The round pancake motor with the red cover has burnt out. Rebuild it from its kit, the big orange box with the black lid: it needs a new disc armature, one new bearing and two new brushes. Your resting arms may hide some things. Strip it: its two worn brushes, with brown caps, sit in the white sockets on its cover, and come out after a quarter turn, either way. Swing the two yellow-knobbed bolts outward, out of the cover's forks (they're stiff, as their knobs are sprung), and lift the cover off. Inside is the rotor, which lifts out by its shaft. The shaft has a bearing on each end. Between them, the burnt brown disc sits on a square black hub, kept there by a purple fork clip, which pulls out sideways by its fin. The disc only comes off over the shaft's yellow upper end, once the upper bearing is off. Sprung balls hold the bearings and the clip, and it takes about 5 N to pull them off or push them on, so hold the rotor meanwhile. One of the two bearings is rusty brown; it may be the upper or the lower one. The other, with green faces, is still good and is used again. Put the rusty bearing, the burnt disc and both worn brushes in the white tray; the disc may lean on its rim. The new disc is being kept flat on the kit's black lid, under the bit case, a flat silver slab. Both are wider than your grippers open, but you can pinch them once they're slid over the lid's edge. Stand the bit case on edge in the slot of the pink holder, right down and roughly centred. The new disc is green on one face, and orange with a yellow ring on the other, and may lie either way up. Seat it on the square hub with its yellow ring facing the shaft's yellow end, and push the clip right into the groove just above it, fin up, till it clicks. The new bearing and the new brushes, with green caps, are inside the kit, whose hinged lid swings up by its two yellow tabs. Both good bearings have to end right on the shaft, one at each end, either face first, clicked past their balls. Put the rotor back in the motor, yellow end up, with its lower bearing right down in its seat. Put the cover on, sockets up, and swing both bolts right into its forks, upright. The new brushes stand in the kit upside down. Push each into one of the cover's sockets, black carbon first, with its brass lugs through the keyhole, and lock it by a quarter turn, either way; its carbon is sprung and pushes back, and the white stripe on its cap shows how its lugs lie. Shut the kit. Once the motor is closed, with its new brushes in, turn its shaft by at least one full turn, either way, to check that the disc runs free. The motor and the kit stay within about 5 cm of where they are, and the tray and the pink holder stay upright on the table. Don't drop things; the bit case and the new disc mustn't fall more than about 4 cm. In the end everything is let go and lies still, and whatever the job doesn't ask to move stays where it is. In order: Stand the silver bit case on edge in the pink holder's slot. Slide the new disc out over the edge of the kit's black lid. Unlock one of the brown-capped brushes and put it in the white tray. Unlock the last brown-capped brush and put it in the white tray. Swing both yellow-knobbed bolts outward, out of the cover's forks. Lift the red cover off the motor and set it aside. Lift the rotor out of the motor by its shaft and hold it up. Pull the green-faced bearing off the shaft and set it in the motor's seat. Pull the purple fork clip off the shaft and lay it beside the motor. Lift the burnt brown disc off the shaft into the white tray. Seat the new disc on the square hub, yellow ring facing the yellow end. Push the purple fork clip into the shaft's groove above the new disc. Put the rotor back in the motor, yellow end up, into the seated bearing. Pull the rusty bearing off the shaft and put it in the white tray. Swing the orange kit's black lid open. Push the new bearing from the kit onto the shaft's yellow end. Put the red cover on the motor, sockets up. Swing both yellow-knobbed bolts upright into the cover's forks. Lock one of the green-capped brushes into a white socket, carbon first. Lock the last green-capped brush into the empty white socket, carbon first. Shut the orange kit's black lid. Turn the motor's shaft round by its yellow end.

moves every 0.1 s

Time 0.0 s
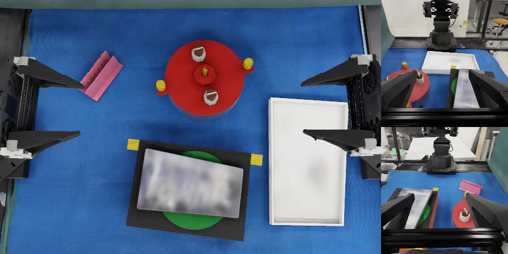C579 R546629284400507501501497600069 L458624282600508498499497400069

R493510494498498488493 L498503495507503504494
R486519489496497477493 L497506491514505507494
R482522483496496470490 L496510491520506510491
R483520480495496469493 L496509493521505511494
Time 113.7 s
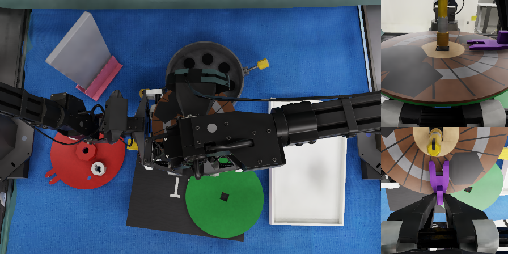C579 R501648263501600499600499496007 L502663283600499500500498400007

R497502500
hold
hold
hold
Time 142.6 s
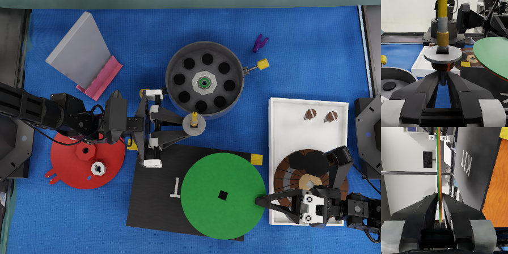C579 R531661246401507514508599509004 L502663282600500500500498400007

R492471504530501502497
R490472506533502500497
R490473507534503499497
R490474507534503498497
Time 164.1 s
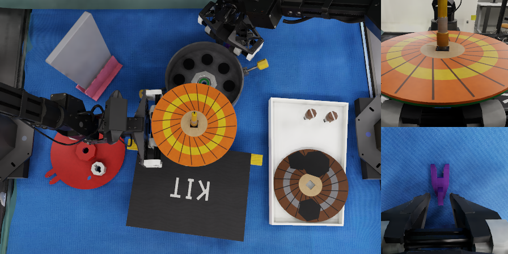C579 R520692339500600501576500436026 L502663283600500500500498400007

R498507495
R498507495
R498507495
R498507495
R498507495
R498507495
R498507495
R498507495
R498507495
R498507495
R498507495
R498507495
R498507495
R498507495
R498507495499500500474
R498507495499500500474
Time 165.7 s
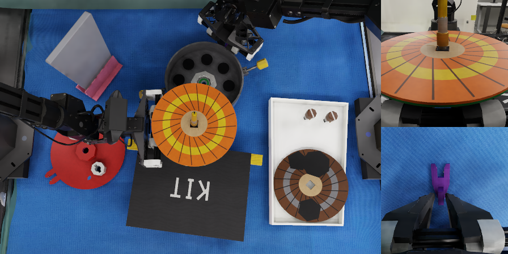C579 R520692339500600501577500436011 L502663283600500500500498400007

R499506494499500500486
R499506495499500500493
R499506495499500500493
R499506495499500500493
R498505495
R499506495
R499506495
R499506495
R499506495
R499506495
R499506495
R499506495
R499506495
R499506495
R499506495
R499506495
R499506495
R499505495
R499506495
R499500499
R500493504500500501493
R502494509
R502494514
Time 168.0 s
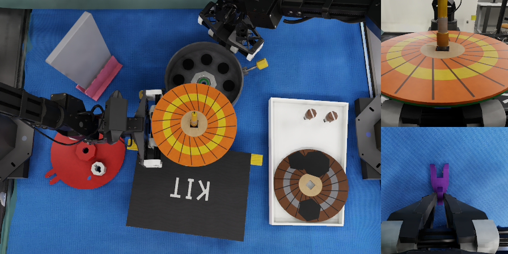C579 R520692339500600500577500436007 L502663283600500500500498400007

R502494515
R502496516
R502498514
R503499512
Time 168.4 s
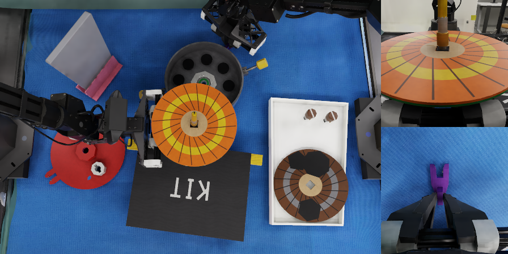C579 R522691342500600500577500436007 L502663283600500500500498400007

R503500512
R504501512500500500493
R503500510
R502500509
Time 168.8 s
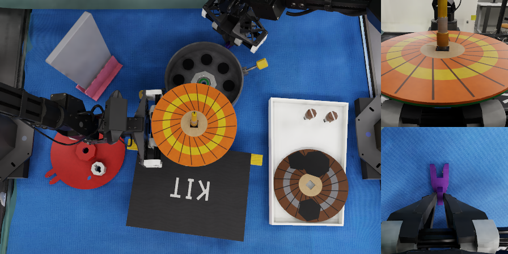C579 R522692343500600500577500436007 L502663283600500500500498400007

R502500509
R502500508501501500514
R503500508500501500513
R502499508500501501510
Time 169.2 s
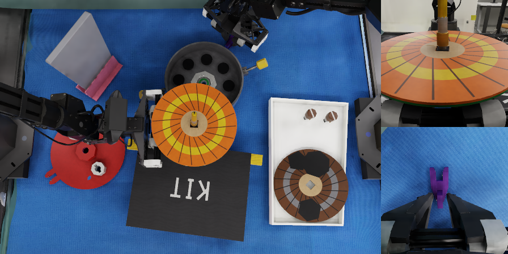C579 R523692344501600500577499436019 L502663283600500500500498400007

R500497506
R498497503
R497498500
R498499499
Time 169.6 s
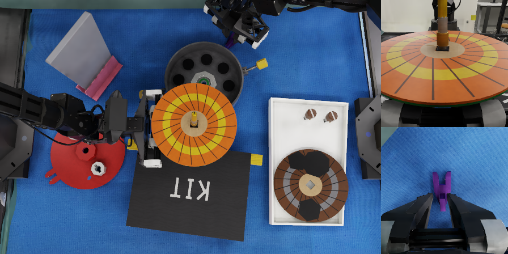C579 R523692345500600500576500436019 L502663283600500500500498400007

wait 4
R499500497
R498503494
R499503494
R499504491
R500505490
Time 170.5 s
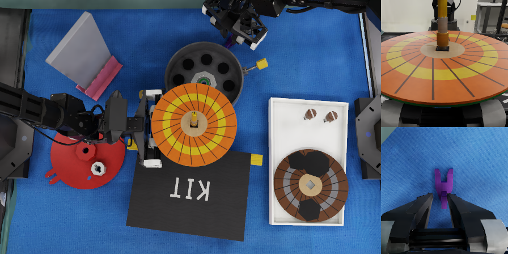C579 R522692345499600501577502436019 L502663283600500500500498400007

R501504491499500498500
R500505491
R499505490499499499500
R499505491
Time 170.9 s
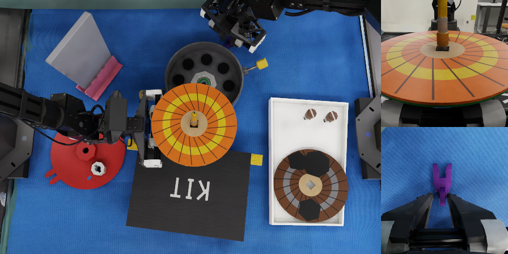C579 R521692343499600500577501437019 L502663283600500500500498400007

R500504494
R502504495
R503504495
R503504495
R503504495
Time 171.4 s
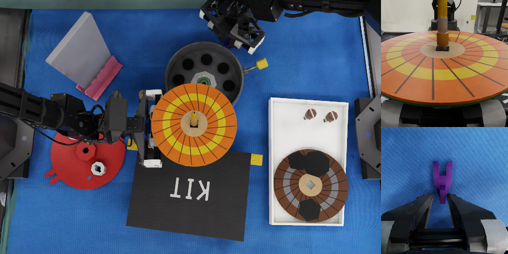C579 R521692342498600500578501437019 L502663283600500500500498400007

R502503496
R502502498
R501502499
hold
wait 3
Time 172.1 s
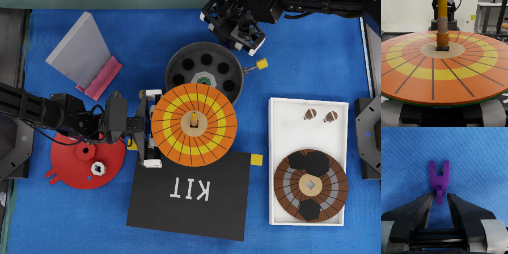C579 R521693342499600500578500437019 L502663283600500500500498400007

R501500500499501499481
R500500499500501500481
R500499500500500500492
R499499501500500500493
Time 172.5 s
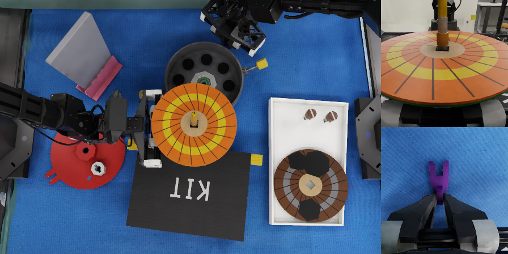C579 R521693341500600499577500436007 L502663283600500500500498400007

R500500500500500500493
R499499500500500500493
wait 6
R499499502
hold
hold
hold
hold
hold
R499487502501500501493
R496473503
R497458503
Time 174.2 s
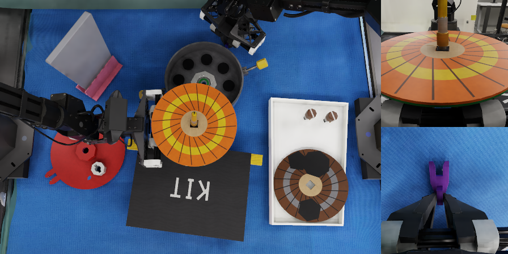C579 R521690341501600499577499436007 L502663283600500500500498400007

R497449502502499502493
R485442496504491504493
R473439489505483506493
R472437472506478506493
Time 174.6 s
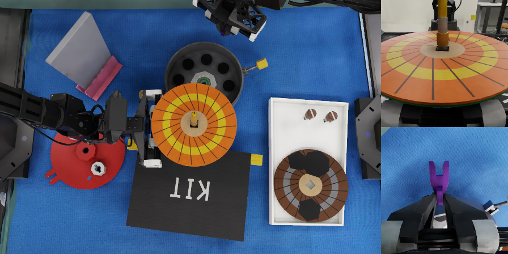C579 R516673339498600502584503446007 L502663283600500500500498400007

R478438460506477506493
R484441450505477506493
R488446445504479506493
R479455445503481505493
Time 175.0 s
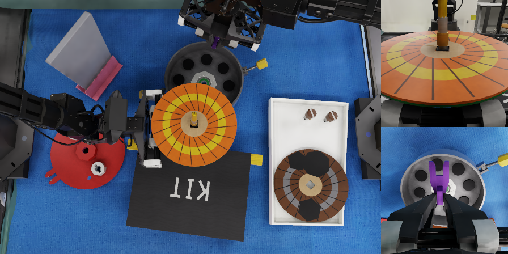C579 R511655322492600505595509470007 L502663283600500500500498400007

R470463446502482505493
R461469447500483506493
R456473447499485506493
R455481446498486504493
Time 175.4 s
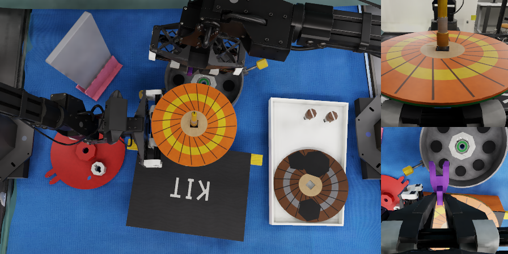C579 R498644303485599503598516489007 L502663283600500500500498400007

R456483444497487504493
R466488437496488501493
R475489433496489499493
R505491436497494494493
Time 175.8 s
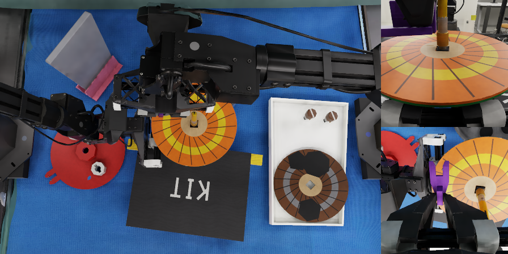C579 R487641282485599496599515501007 L502663283600500500500498400007

R531490442498498490493
R542495461500501490493
R544497478501503491493
R529507492501502495493
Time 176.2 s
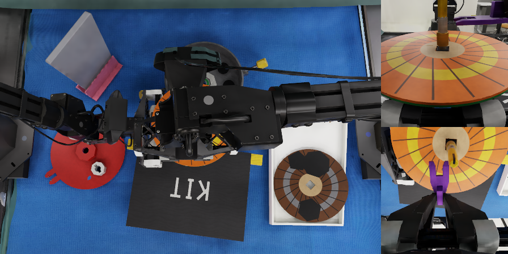C579 R499642267498600495600502501007 L502663283600500500500498400007

R515515500
R505516501
R501512502
R501505502
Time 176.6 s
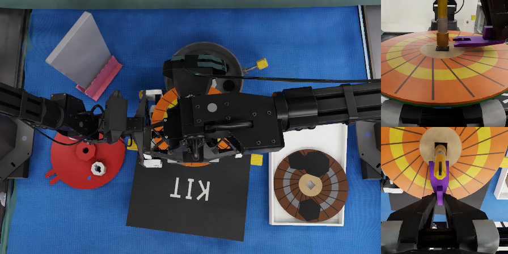C579 R501647267499600496600501501007 L502663283600500500500498400007

R502500501
R502498501
R502498501
R501497502
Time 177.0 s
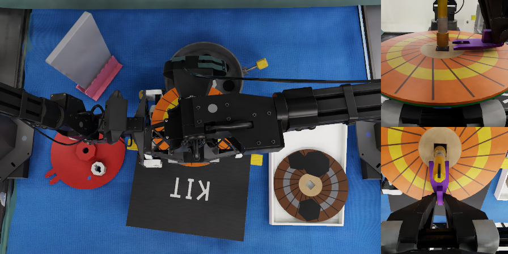C579 R501648267499600496600501501007 L502663283600500500500498400007

R501497502
R501497501
hold
hold
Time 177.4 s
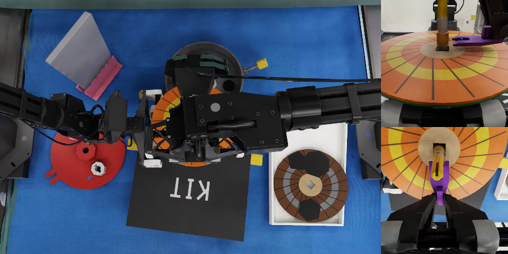C579 R501647268499600496600501501007 L502663283600500500500498400007

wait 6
R500502501
R500504501
R499507503501501500493
R499507503
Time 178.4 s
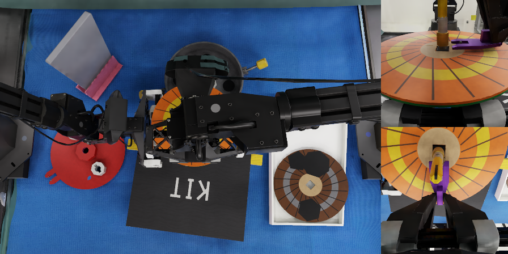C579 R501648268498600496600502500007 L502663283600500500500498400007

R500506503
R500503502
R500502502
R500502502
R499501502
R500502502
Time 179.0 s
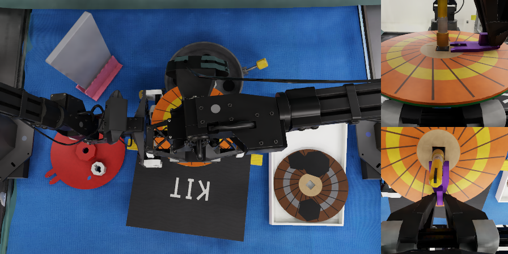C579 R501649268498600497600502500007 L502663283600500500500498400007

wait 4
R500501504
R500501508
R500501512
R500502514
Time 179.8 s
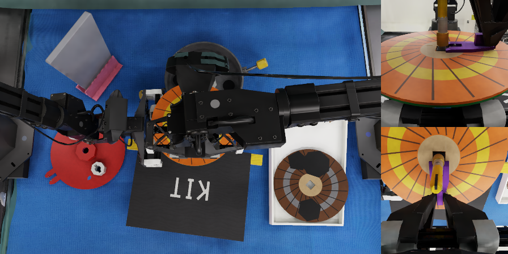C579 R501649270498600497600502499007 L502663283600500501501498400007

R500502514
R500501516 L501500498
R500501517 L501500496
R500500517 L500500496
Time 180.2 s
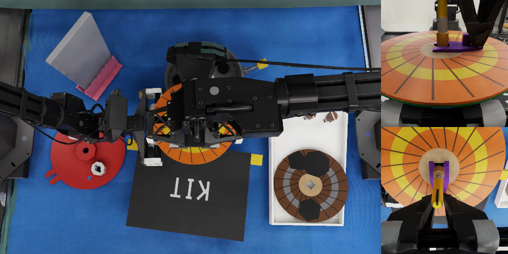C579 R501649274499600497600501499007 L502663283600500501501498400007

R500500515 L500500497
R500501514 L500500498
R500500514 L500500498
R500501514 L500500498
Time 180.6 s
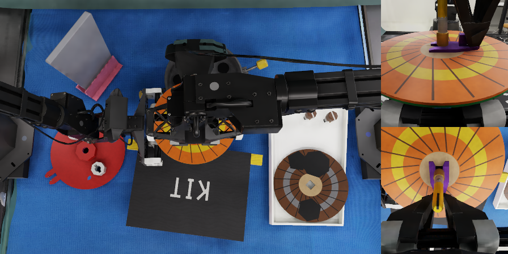C579 R501649275499600496600501501007 L502664284600500501501497400007

R499500509 L500500498
R499500506 L501499497
R499500504 L500499496
R500500501 L500499498
R500500498 L500499497
R500500496 L501499498
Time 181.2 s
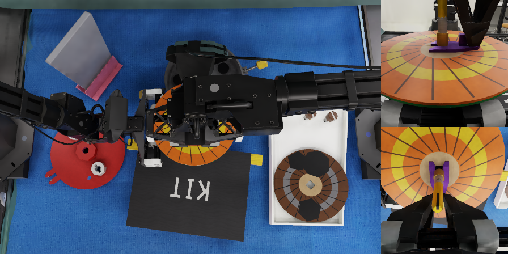C579 R501649274499600496600501500007 L502664283600500500500498400007

R500501498
hold
L500499503
L500499502
L501499503
L500500503
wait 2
L500499503
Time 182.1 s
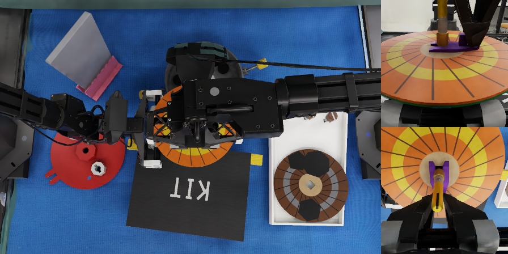C579 R501650274498600497600502500007 L502663282600500500500498400007

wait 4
R500500500500500500517
R500500499500500500517
R500500499500500500513
hold
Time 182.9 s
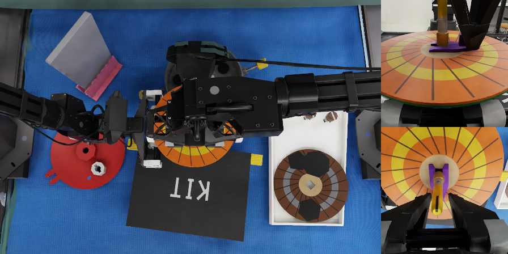C579 R501650274499600497600501499023 L502663282600500500500498400007

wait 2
R500500497
R500487498
R499473499
R498464499
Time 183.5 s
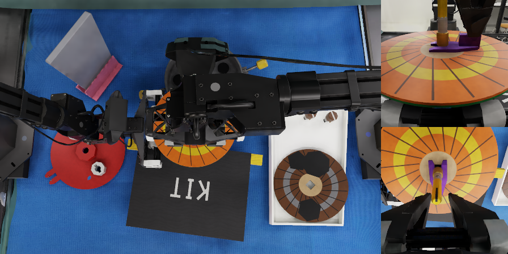C579 R502645274500600497600500499023 L502663282600500500500498400007

R498463500
R498468505
R498473509500501501500
R499477518501502501500
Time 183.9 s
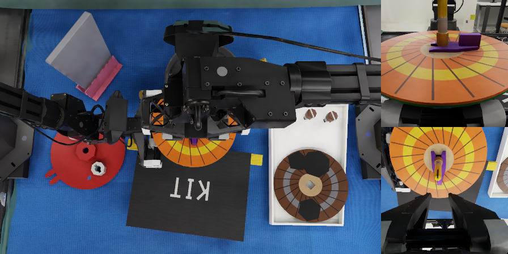C579 R502634275499600497600501499023 L502664282600500500500498400007

R499480527501504501500
R498488522501503500500
R498494512
R497498503
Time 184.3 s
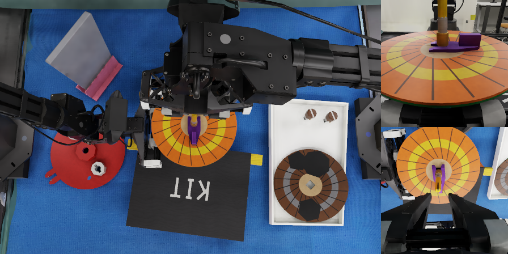C579 R502630282500600498600500494023 L502663282600500500500498400007

R497499499
R497500500
R497500499
R498499500
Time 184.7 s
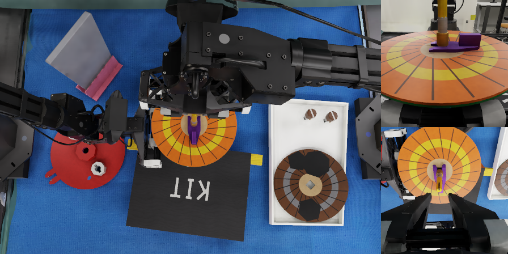C579 R502630282499600498600501495023 L502663282600500500500498400007

hold
hold
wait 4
R501507499
R501514499
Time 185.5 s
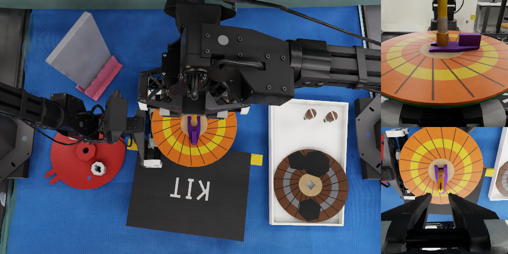C579 R501631282499600498600501495023 L502663282600500500500498400007

R503518498
R503516499
R503512499
R503508499
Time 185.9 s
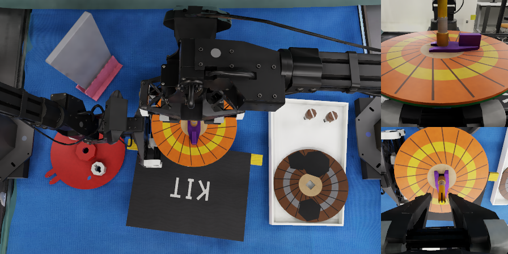C579 R501638282500600498600500495023 L502663282600500500500498400007

R503507500
R504505499
R503505499
R503504499
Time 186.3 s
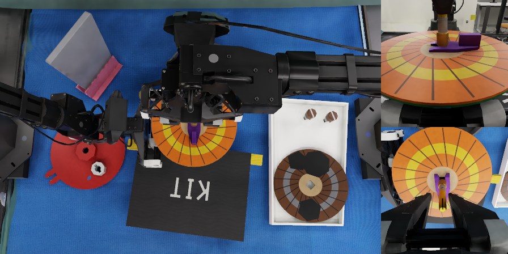C579 R500641282499600498600501496023 L502663282600500500500498400007

R503504499
R504502500
R504500500
R504498500
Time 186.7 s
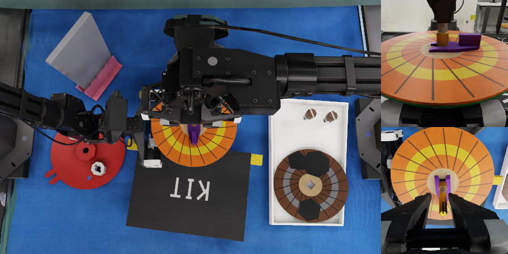C579 R500643281499600498600501496023 L502663282600500500500498400007

R504497500
R504497500
R503497500
R502497500
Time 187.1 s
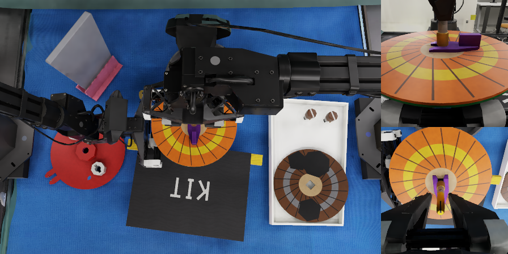C579 R501642281499600498600501496023 L502663282600500500500498400007

R501498499
hold
hold
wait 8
R500500500500499501477
